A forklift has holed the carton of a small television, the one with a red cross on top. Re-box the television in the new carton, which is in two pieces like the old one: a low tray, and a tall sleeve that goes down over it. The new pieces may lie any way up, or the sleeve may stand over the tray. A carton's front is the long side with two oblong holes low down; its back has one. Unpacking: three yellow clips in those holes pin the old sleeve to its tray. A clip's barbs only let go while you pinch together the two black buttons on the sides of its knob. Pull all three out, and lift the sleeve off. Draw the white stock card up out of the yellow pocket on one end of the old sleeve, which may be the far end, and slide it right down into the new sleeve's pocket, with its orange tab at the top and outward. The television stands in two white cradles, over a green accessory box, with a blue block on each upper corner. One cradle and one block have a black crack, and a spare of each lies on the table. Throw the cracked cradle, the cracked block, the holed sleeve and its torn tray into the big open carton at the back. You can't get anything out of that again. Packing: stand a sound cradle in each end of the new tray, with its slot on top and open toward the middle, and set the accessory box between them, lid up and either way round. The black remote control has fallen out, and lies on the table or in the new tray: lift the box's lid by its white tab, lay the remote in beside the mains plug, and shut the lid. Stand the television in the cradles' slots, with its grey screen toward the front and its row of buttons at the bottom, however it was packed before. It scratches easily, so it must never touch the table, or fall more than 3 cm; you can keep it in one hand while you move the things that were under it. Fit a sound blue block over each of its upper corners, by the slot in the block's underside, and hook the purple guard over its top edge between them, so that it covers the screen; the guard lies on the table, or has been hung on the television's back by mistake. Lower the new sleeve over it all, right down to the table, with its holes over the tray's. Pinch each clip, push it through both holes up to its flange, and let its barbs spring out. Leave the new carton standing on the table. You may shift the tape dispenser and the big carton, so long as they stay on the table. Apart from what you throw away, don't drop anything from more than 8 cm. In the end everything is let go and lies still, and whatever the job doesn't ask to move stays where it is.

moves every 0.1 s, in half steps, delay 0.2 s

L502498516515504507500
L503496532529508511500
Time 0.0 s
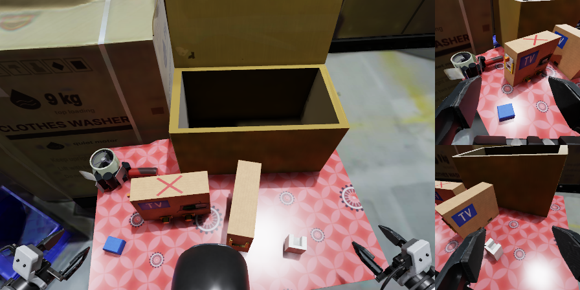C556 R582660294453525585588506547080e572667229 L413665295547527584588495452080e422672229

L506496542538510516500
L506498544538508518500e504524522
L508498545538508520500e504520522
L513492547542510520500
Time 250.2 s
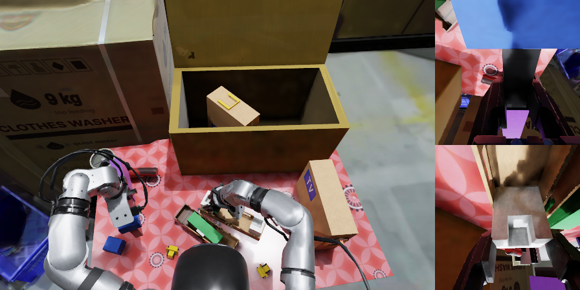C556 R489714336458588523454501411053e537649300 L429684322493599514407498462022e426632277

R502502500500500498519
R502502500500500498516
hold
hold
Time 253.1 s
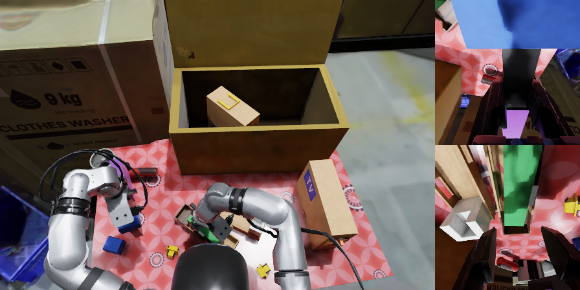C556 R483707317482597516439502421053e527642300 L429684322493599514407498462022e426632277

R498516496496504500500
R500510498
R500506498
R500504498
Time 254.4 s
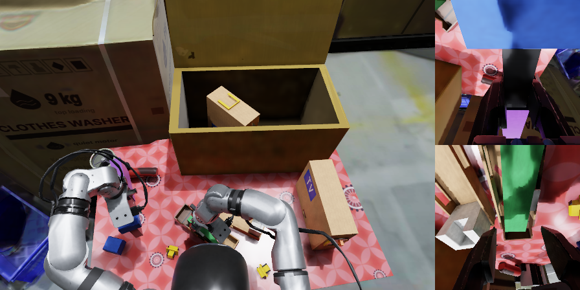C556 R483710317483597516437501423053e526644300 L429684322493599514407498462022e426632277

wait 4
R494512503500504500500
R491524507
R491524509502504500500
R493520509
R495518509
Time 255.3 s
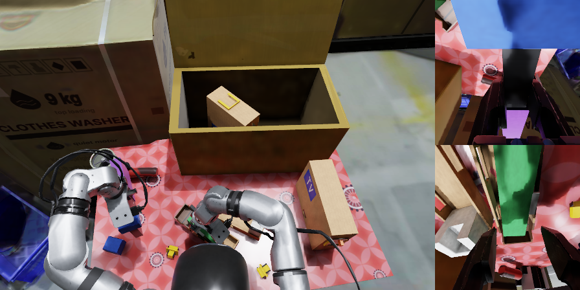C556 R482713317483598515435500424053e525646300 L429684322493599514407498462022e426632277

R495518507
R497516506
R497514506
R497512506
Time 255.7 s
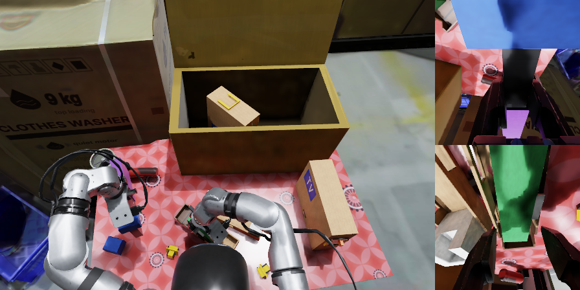C556 R481716318483597515434501425053e524648300 L429684322493599514407498462022e426632277

R496512504
R498510504
R498506502
R498504502502500500460
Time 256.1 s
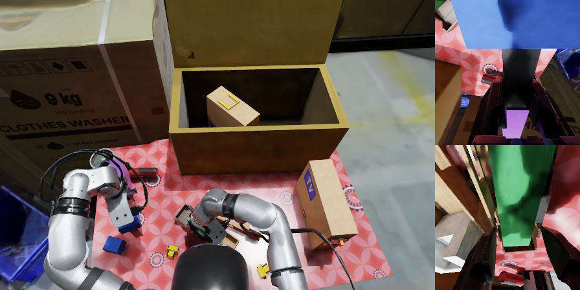C556 R481718319483597515434501425053e523649300 L429684322493599514407498462022e426632277

R500504502502500500460
R500502500502498500462
R498502498502498500465
R500502500500498500465
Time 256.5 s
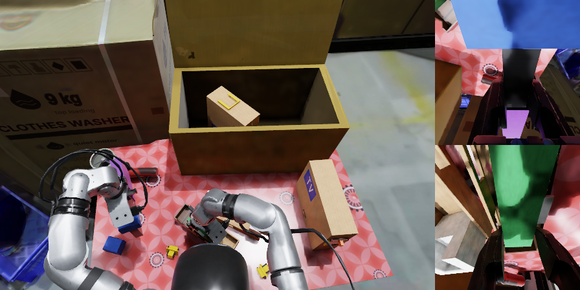C556 R480718319483597516434501425036e523650300 L429684322493599514407498462022e426632277

R500502500500500500465
hold
hold
hold
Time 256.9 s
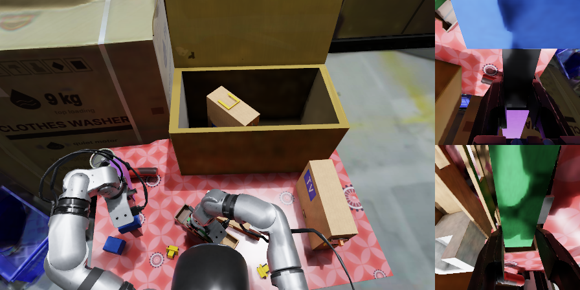C556 R480718319483597516434501425036e523649300 L429684322493599514407498462022e426632277

hold
R500474500
R498446500
R498424498
R494418497
R502424496498496500490
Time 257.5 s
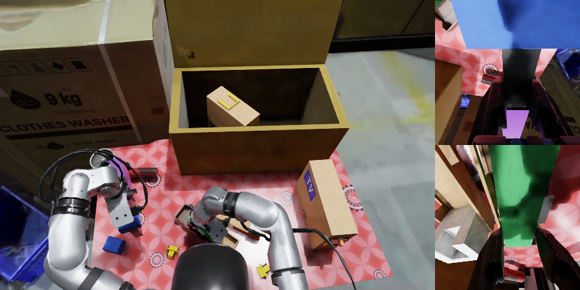C556 R481714319483597517434502425036e523646300 L429684322493599514407498462022e426632277

R508428497498494500490
R533446509498486500490
R552460517498480500490
R567476528502476498490
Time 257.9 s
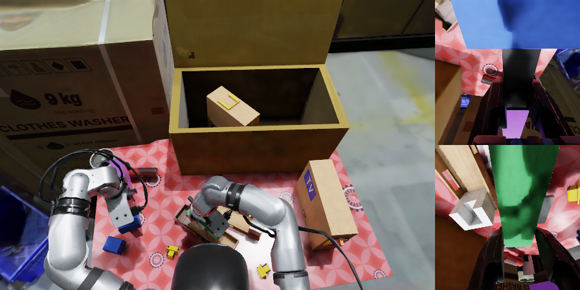C556 R482701320483597516435501424036e526639299 L429684322493599514407498462022e426632277

R563486526502478498490e546500500
R554492523502480498490e538504498
R540492518502484498490
R532494517504488498490
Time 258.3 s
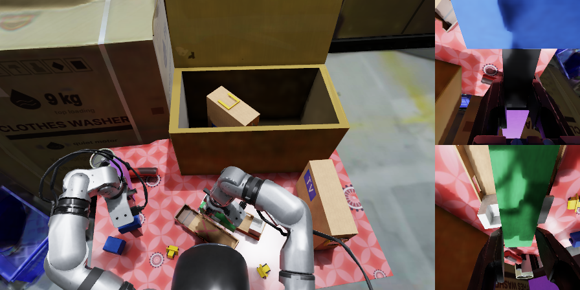C556 R493698324481597512444499417036e533637299 L429684322493599514407498462022e426632277

R525500514504490498490
R523502514504492500490
R519502512504494500490
R517500510
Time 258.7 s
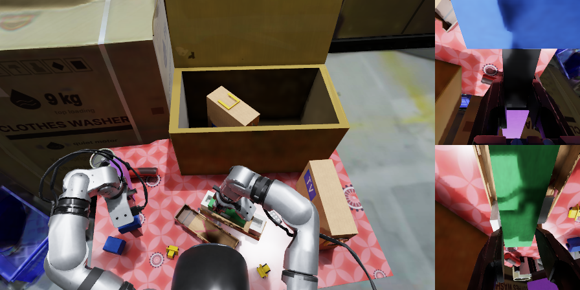C556 R499698326480597510450499413036e537637299 L429684322493599514407498462022e426632277

R515500511502496498490
R515500511
R517500512504496498490
R513498511
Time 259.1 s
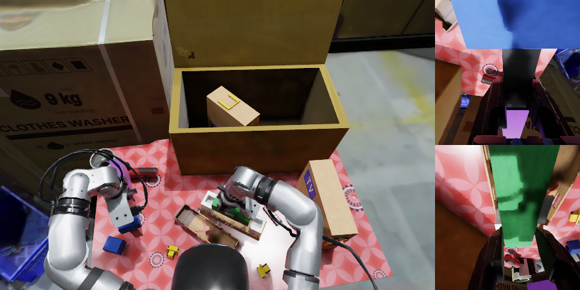C556 R501699327480598510453499412036e539637299 L429684322493599514407498462022e426632277

R509496509
R503494506
R503494506
R503494506
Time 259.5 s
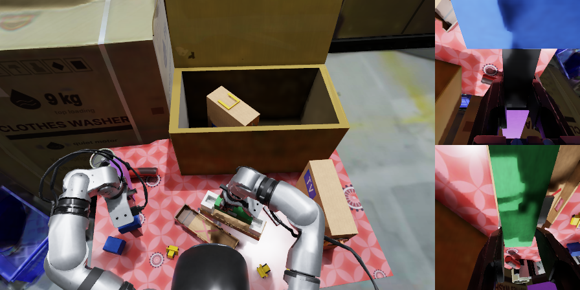C556 R503700328480598510454500411036e540637298 L429684322493599514407498462022e426632277

R503494506
R503494506
R503494506
R501496506
R500496504
R498496502
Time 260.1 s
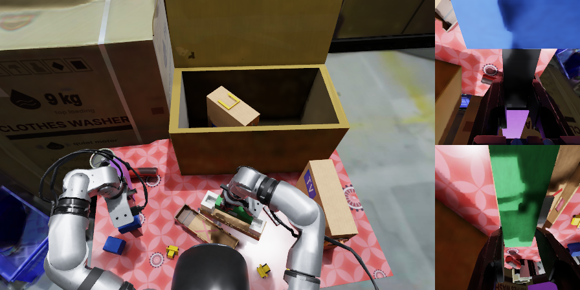C556 R503700328480598510454500411036e540637298 L429684322493599514407498462022e426632277

R498496502
R498496502
R498496502
R498496502
R498496502
R498496502
R498496502
R498496502
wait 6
R498504500
R494510501
R494512503
R496512500
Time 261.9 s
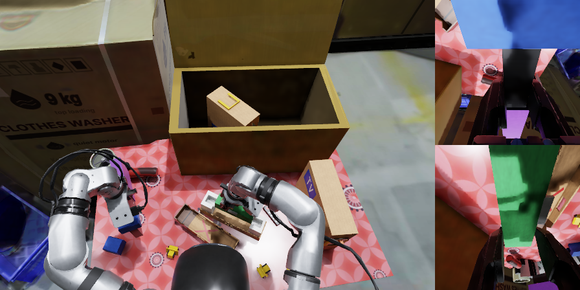C556 R503699329481598511454501411036e540637298 L429684322493599514407498462022e426632277

R502512500
R502510498
R502508498
R502506498
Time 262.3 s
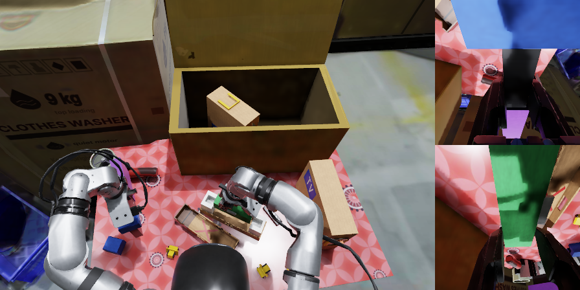C556 R502701329480597511454501411036e540638299 L429684322493599514407498462022e426632277

R502506498
R500506498
R500506498
R502506498
R502506498
R502506498
R502506498
R502506498
R502506498
R502506498
R502506498
R502504498
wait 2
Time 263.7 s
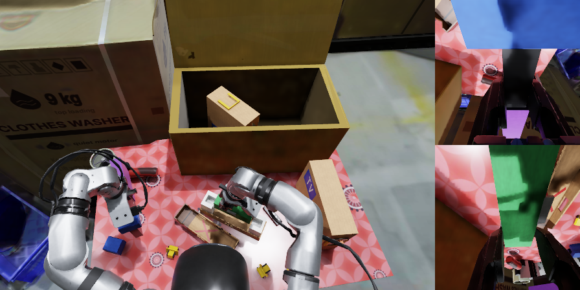C556 R503701329480597511454501411036e540638299 L429684322493599514407498462022e426632277

hold
R500504500500502502490
R500506500
R500508500
R498510500
R498510500
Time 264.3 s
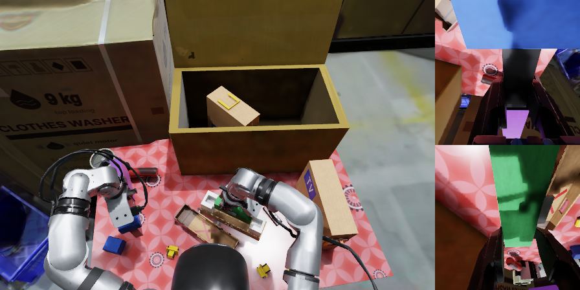C556 R503702329481597511454501411036e540639299 L429684322493599514407498462022e426632277

R498512500
R498512500
R498514500
R500512502
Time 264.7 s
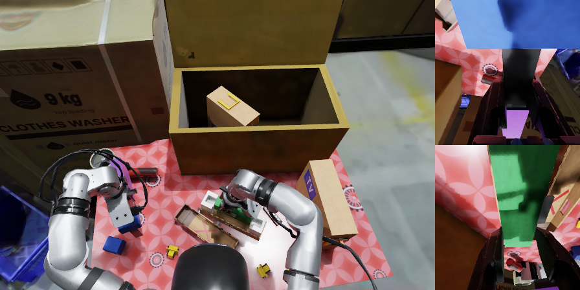C556 R503704329480597511453500412036e540640299 L429684322493599514407498462022e426632277

R500514502
R500512502
R498514500
R498514502
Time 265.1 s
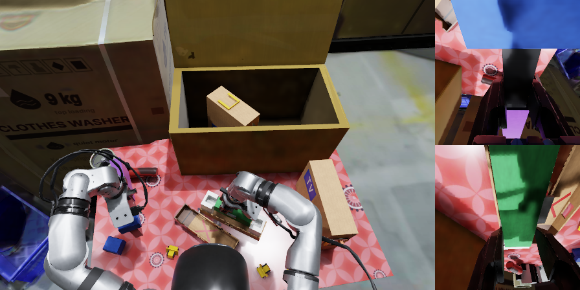C556 R503707329480597511453500412036e540642299 L429684322493599514407498462022e426632277

R498514500
R500512502
R498512502
R498512502
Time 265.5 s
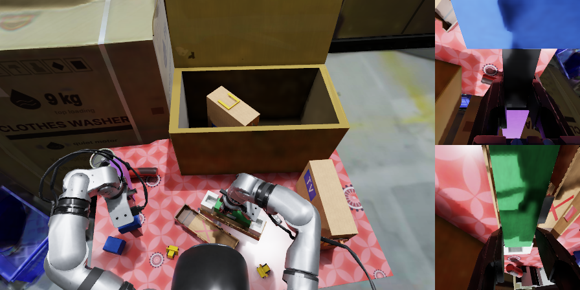C556 R503709328480597511453500412036e540643299 L429684322493599514407498462022e426632277

R498514502
R500514500
R500514500
R498512502
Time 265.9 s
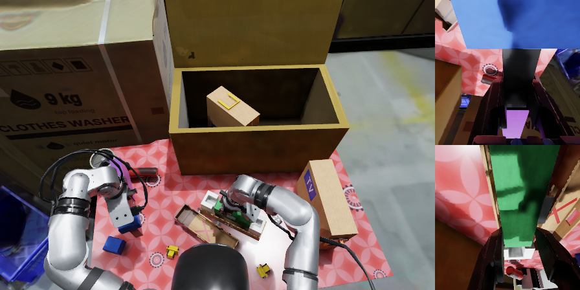C556 R503712329480597511453500412036e540645300 L429684322493599514407498462022e426632277

R498514502
R498514502
R500514500
R498514500
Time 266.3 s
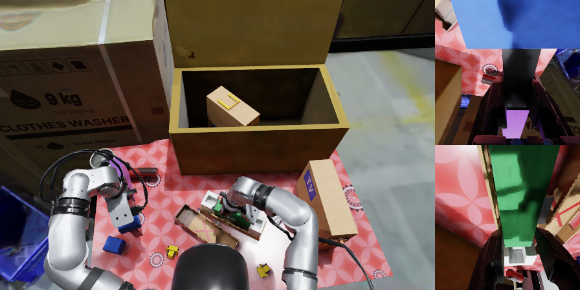C556 R503714329480597511453500412036e540646300 L429684322493599514407498462022e426632277

R498512500
R498512502
R500514502
R500514500
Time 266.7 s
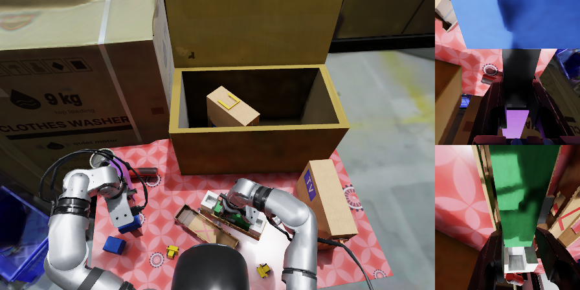C556 R503716328480597511453500412036e539648300 L429684322493599514407498462022e426632277

R500508500
hold
hold
hold
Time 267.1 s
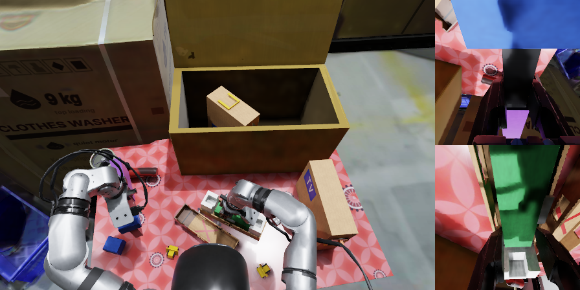C556 R503718329480597511453500412036e539649300 L429684322493599514407498462022e426632277

hold
R498502500500500500517
R498500500500500500517
R500500500500500500514
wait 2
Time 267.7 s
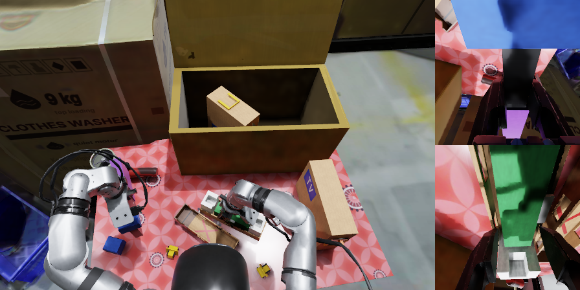C556 R503718329479597511453500412050e539649300 L429684322493599514407498462022e426632277

hold
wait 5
R500496500500500500519
R500490500500500500519
R522490494495500492510
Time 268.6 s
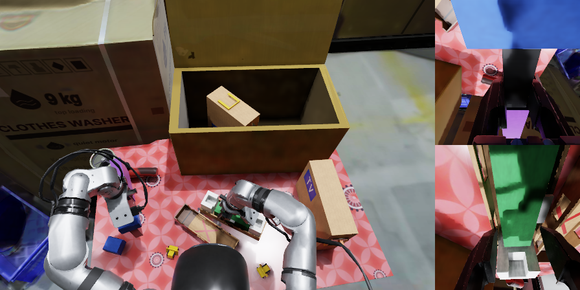C556 R502718328479597511453500411055e539649300 L429684322493599514407498462022e426632277

R541490484490500483500
R544496480488500481500
R542502480488500481500
R527506489493502489500
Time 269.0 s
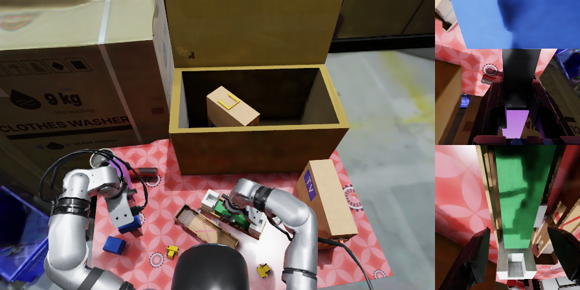C556 R507717328485599509454501411069e540648300 L429684322493599514407498462022e426632277

R514508497
R507504507
R507504511
R510502515
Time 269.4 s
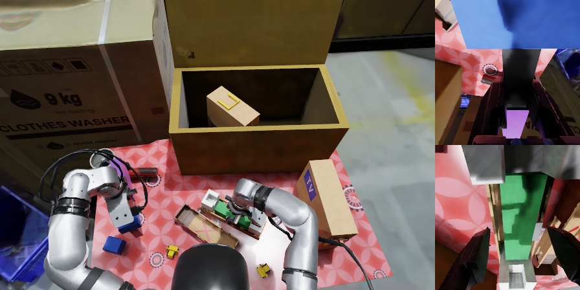C556 R511718326492599505453501412069e540647300 L429684322493599514407498462022e426632277

R510502519
R508502515
R503502512
R501510506
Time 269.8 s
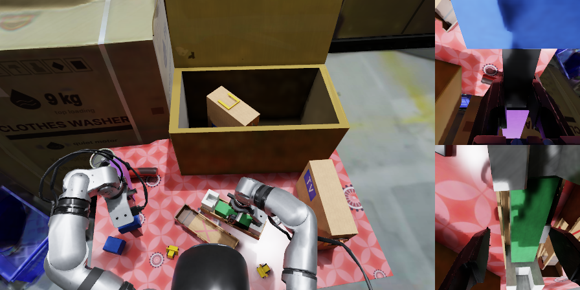C556 R512718328491600504453500412069e539647300 L429684322493599514407498462022e426632277

R500520504e488502501
R500524502e488502501
R502520502
R501508506
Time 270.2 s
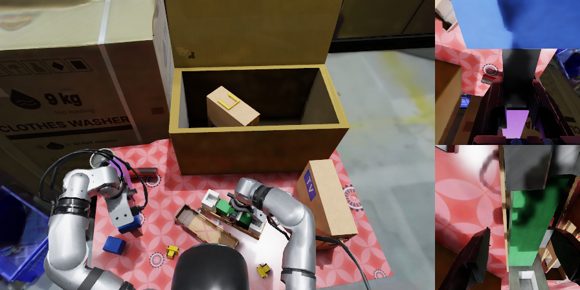C556 R513721329492600505454501411069e538648300 L429684322493599514407498462022e426632277

R501500506
R505488510506500497500
R505478512513500493500
R507468513525500488500
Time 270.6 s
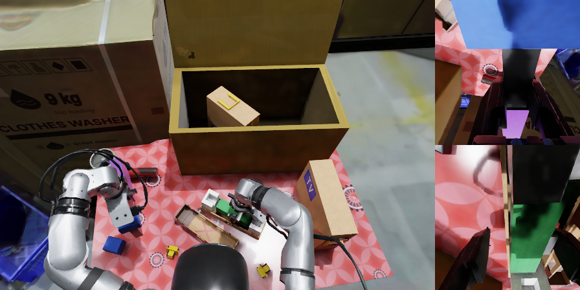C556 R513722329492600505453501412069e537648300 L429684322493599514407498462022e426632277

R505462512531502485500
R505460510533502485500
R503458508533502485500
R503458508533502485500
